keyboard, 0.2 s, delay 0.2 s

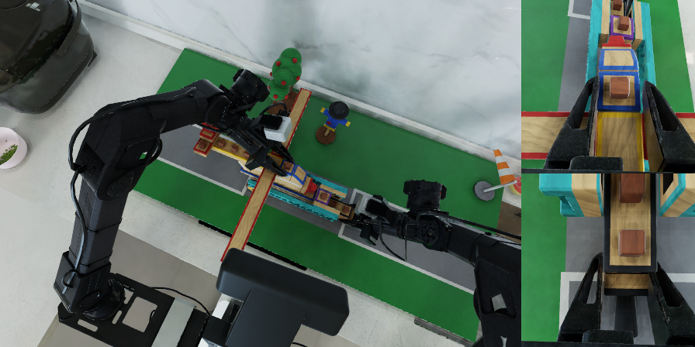R 218 691 103, -63 72 29, 41 -1 91, 31. L 56 579 193, 75 50 -44, -39 -20 -90, 31. Camera 740, 0 96 29, 100 0 0

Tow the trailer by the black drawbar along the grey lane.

R> d1 s1 x31 L> a2 s7 i6 l3 x31
